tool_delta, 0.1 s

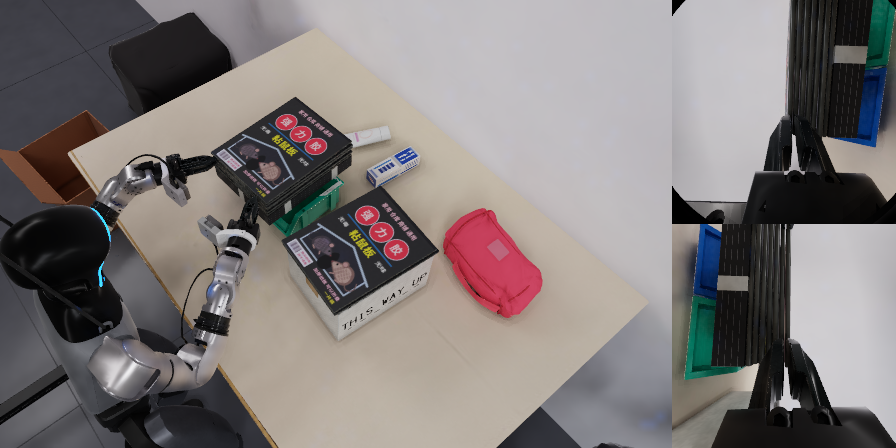R -167 993 707, 19 2 98, 1 -100 2, 3. L -268 992 815, 95 1 31, 0 100 -1, 5. Camera 1151, 0 84 55, 100 0 0

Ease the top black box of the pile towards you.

R503503501499501499499 L494498498500498501499
